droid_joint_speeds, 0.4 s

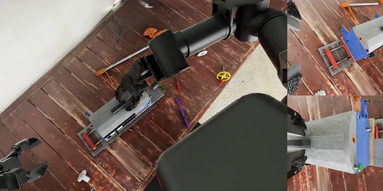R joints -53 -47 73 -121 139 -59 -21, 361 -30 195, 8 50 -86, -99 17 0, 29. L joints -65 58 -84 -57 6 -48 -57, 456 310 207, 2 -53 -85, -79 51 -34, 69. Camera 180 48 953, 18 -20 -96, -75 -66 0

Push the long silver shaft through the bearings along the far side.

[-0.04, -0.07, -0.05, -0.09, -0.07, -0.05, -0.02, 0.62, 0.00, 0.00, 0.00, 0.00, 0.00, 0.00, 0.00, 0.15]
